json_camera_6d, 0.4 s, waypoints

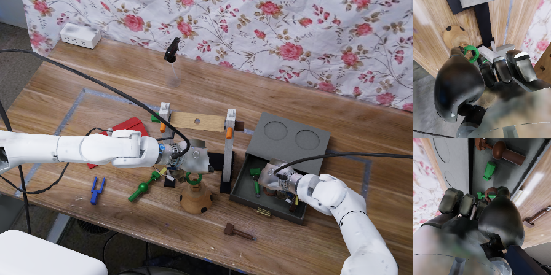R 197 155 1388, 12 43 90, 63 66 -40, 42, tips -1 -146 240, -1 -201 242, 9 -149 145, 31 -152 138, 49 -153 126. L -40 106 1320, -8 36 93, 91 -36 22, 43, tips -36 146 228, -35 201 226, -17 159 128, 3 162 122, 21 171 111. Camera 1311, 0 -56 -83
{"right": {"position": [0.197, 0.155, 1.388], "rotation": [0.768, -0.613, 0.186, 0.629, 0.664, -0.405], "gripper": 0.042, "thumb": [-0.001, -0.146, 0.240], "index": [-0.001, -0.201, 0.242], "middle": [0.009, -0.149, 0.145], "ring": [0.031, -0.152, 0.138], "little": [0.049, -0.153, 0.126]}, "left": {"position": [-0.040, 0.106, 1.320], "rotation": [-0.415, -0.861, 0.294, 0.906, -0.361, 0.220], "gripper": 0.043, "thumb": [-0.036, 0.146, 0.228], "index": [-0.035, 0.201, 0.226], "middle": [-0.017, 0.159, 0.128], "ring": [0.003, 0.162, 0.122], "little": [0.021, 0.171, 0.111]}}

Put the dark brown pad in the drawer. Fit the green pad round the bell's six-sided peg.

{"right": {"position": [0.208, 0.184, 1.428], "rotation": [0.778, -0.600, 0.185, 0.615, 0.669, -0.417], "gripper": 0.029, "thumb": [-0.001, -0.146, 0.240], "index": [-0.001, -0.201, 0.242], "middle": [0.009, -0.149, 0.145], "ring": [0.031, -0.152, 0.138], "little": [0.049, -0.153, 0.126]}, "left": {"position": [-0.035, 0.110, 1.340], "rotation": [-0.509, -0.797, 0.325, 0.855, -0.427, 0.293], "gripper": 0.030, "thumb": [-0.036, 0.145, 0.228], "index": [-0.035, 0.201, 0.226], "middle": [-0.017, 0.159, 0.128], "ring": [0.003, 0.162, 0.122], "little": [0.021, 0.171, 0.111]}}
